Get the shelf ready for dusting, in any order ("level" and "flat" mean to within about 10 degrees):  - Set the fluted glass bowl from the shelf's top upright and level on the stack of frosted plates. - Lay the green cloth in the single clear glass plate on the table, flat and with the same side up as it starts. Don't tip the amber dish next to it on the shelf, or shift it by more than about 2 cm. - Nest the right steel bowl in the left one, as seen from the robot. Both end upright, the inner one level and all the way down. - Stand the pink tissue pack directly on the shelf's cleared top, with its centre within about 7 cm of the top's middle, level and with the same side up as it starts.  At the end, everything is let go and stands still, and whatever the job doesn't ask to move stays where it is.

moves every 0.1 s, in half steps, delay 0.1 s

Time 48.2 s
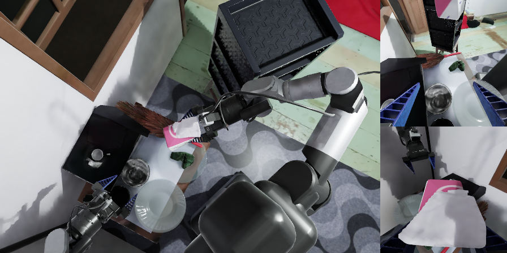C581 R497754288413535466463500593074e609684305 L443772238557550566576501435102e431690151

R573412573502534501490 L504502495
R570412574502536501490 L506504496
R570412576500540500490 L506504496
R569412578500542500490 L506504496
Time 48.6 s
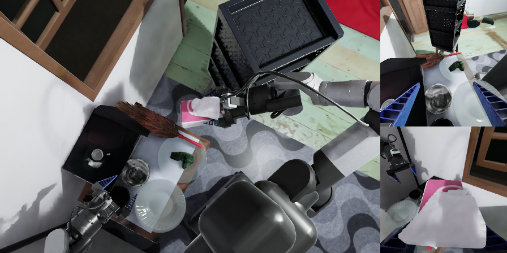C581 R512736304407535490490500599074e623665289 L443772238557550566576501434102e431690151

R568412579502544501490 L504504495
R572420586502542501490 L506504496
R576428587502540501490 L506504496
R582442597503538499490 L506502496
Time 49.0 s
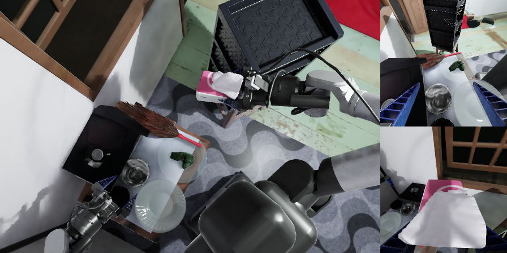C581 R527720321408534519521501598074e628651270 L443772238556550566576501435102e431690151

R587450601503536499490 L506502496
R592462605503534499490 L506504496
R594468606503532499490 L506504496
R597482607500530500490 L506504496
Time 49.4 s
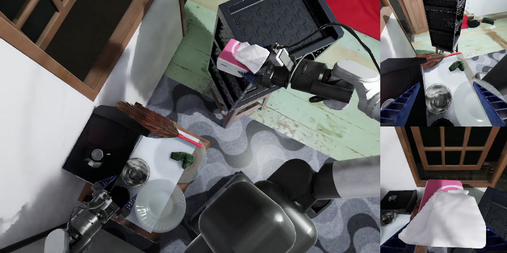C581 R544710341416534542544500590074e626645262 L443772238556550566576501435102e431690151

R599488608500528500490 L506504496
R600498606501524498490 L506504496
R600502606503522499490 L505502498
R595518602503520499490 L505502498
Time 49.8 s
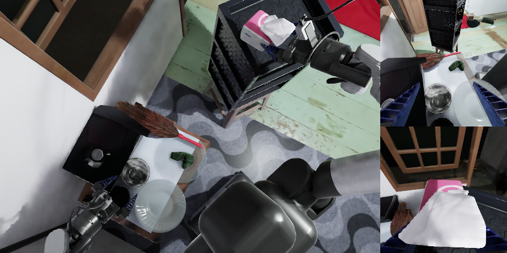C581 R564709362425534556560501580074e625646267 L444772238557550566575501434102e431690151

R591526598501518498490 L503500499
R570550574500514500490
R553570553501510498490
R525582524
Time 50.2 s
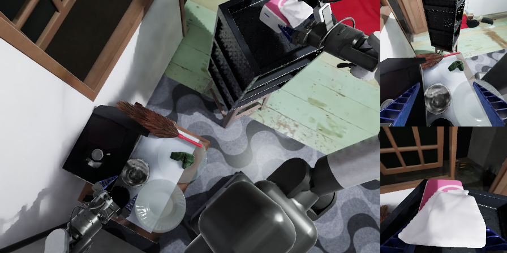C581 R580717379432535564569500573074e625653277 L444772238557550565575501434102e431690151

R510578511
R501560503
R501542503
R501516503
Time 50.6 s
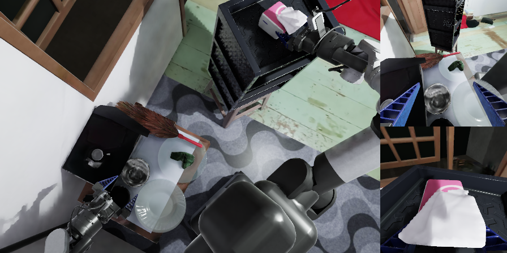C581 R582731381433535565570500572074e626660284 L444772237557550565575500434102e431690151

R499504502
R499496502
R499496502
R499496502
R499496502
R499496502
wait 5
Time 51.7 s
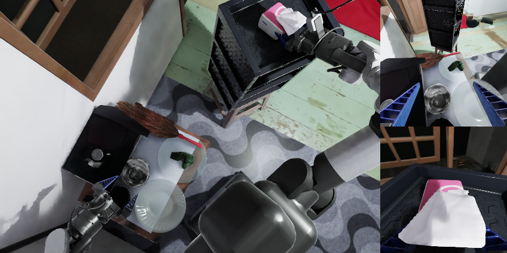C581 R582733381433535565570500572074e626661284 L444772237557550565575500434102e431690151

hold
R500500500500500500531
R499500502500500500531
R500500500500500500526
R500502500500500500508
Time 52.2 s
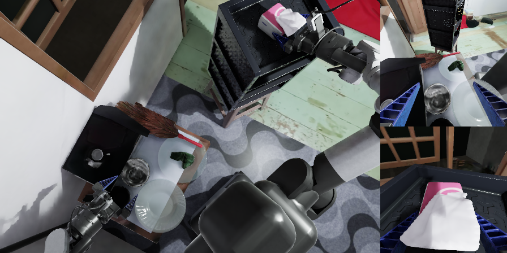C581 R582732381433535565570500572099e626661284 L444772237557550565575500434102e431690151

R513498486
R524492474
R544484458
R551480448
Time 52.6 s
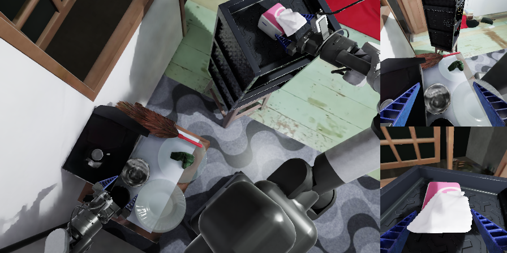C581 R584730379432534565569499572103e626659283 L444772237557550565575500434102e431690151

R559460443
R558444442
R551438452
R542446459
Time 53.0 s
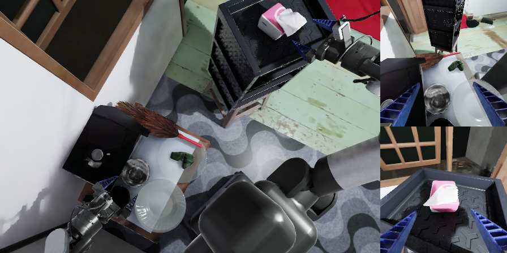C581 R595721369432534565569499572103e626651274 L444772237557550565575500434102e431690151

R528462471
R522476479
R511492490
R508502497e491494505
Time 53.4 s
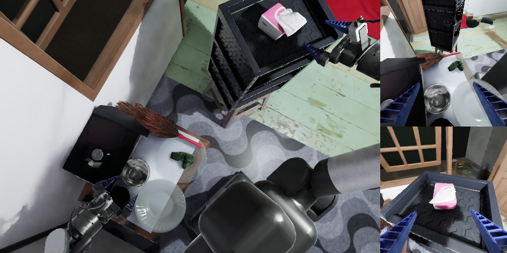C581 R601711362432534565569500572103e624645268 L444772237557550565575500434102e431690151

R503506499e492496508
R501506498
R500504500
R501506498
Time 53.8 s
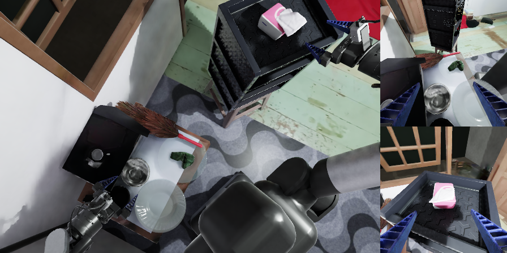C581 R601711362432534565569499572103e623645268 L444772237557550565575500434102e431690151

R501506498
R501506498
R501504498
R501504498
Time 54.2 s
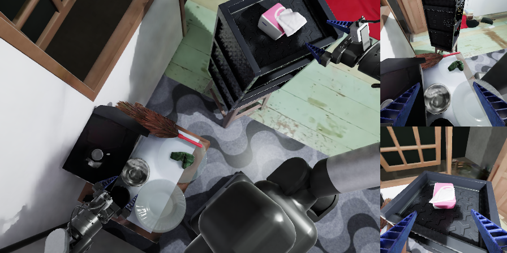C581 R601711362432534565569499572103e623645268 L444772237557550565575500434102e431690151

R502504501
R502504501
R501504498
R501504498
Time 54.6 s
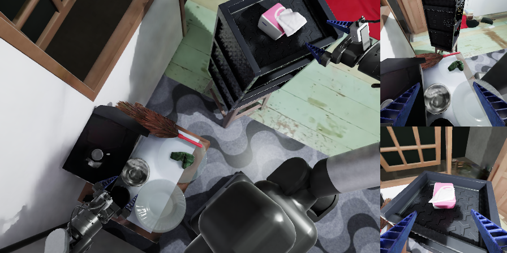C581 R601711362432534565569499572103e623645268 L444772237557550565575500434102e431690151

R501504498
hold
hold
hold
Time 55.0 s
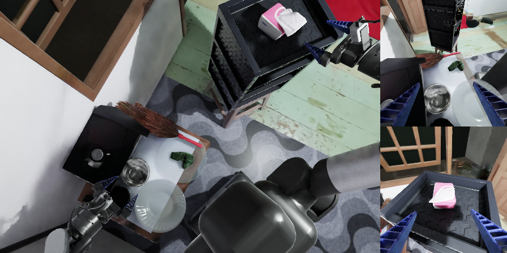C581 R601711362432534565569500572103e623645268 L444772237557550565575500434102e431690151

done
